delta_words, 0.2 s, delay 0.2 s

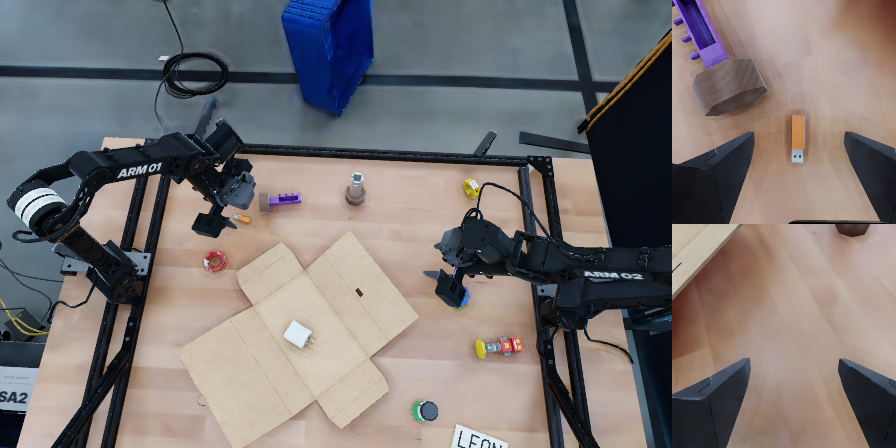R 220 938 305, -61 75 26, 43 4 90, 61. L -212 956 422, 32 94 -12, -34 -1 -94, 64. Camera 992, 1 92 38, 100 -1 0

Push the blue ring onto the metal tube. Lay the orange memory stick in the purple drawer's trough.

R right 30 down 1 near 39 tipnear 4 cw 3 tipright 9 open 1 L open 1
